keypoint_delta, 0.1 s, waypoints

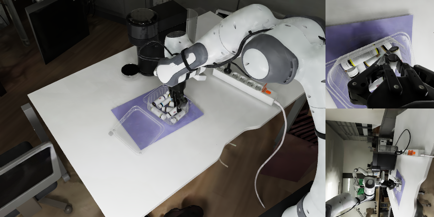R 64 917 792, 6 99 -14, 42 -15 -90, 23. Camera 959, 0 76 65, 100 0 0

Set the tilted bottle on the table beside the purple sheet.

R499480501512497478492503518
